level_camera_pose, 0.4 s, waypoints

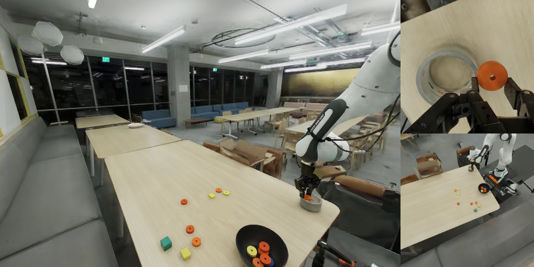R 506 498 682, 0 100 -1, -97 0 -26, 34. Camera 587, 0 26 97, 100 1 0
R627625421500600499403500474034

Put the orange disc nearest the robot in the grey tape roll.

R638627428500600500404500473000
